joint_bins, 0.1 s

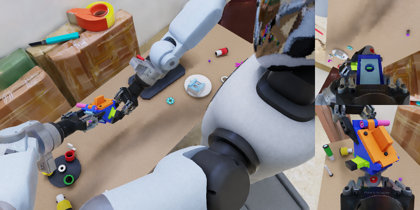R joints -146 -64 84 104 92 -2 0, 406 162 602, 13 79 -60, 96 -25 -13, 40. L joints 98 28 -34 -102 89 4 -47, 417 205 686, 18 -81 -56, 87 40 -29, 60. Camera -15 357 1415, 36 -37 -86, -72 -70 0

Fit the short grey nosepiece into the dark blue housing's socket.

127 126 128 116 125 130 107 0 128 128 128 128 128 128 128 46
